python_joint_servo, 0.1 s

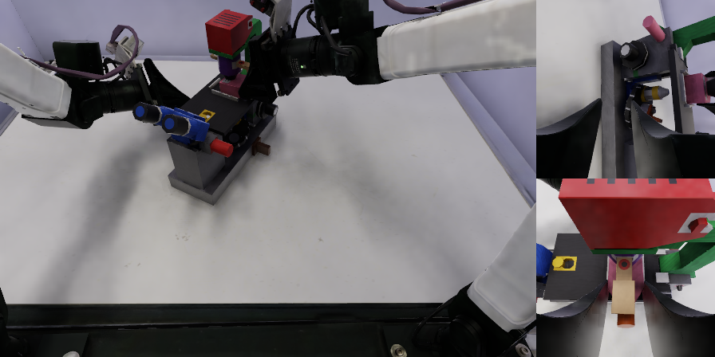R joints 26 100 67 8 -33 -14, 405 -17 168, 45 82 -35, 88 -48 0, 42. L joints -6 117 59 35 46 -40, 454 119 81, 56 -78 -27, -32 -51 80, 37. Camera -85 -25 483, 64 -4 -76, -3 -100 3
right.servo_j([0.449, 1.742, 1.173, 0.134, -0.584, -0.253])
right.gripper.move(0.042)
left.servo_j([-0.109, 2.038, 1.027, 0.613, 0.810, -0.690])
left.gripper.move(0.037)

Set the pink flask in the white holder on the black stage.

right.servo_j([0.465, 1.780, 1.224, 0.132, -0.567, -0.246])
right.gripper.move(0.000)
left.gripper.move(0.038)
